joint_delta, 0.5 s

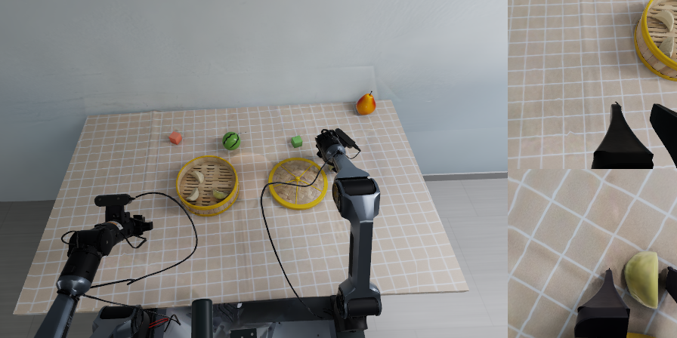R joints 1 134 -102 -24 53 71, 504 -367 13, 20 -32 -93, -85 -53 0, 57. L joints 0 54 -36 -1 41 1, 248 292 167, 56 -2 -83, -2 -100 0, 34. Camera -89 -42 933, 54 -2 -84, -6 -100 -2

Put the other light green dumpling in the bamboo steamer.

R498501499505501498458 L500500500500500500501
